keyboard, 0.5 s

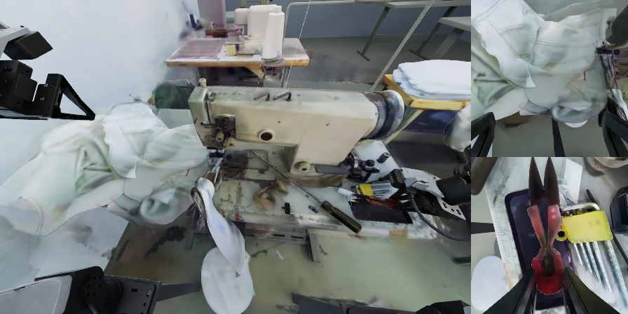R 427 424 165, -35 93 12, 29 -1 96, 28. L -329 153 240, 5 87 49, 100 -1 -9, 98. Camera 476, -4 78 63, 100 5 0

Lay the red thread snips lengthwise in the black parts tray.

R> d11 f10 q1 x6
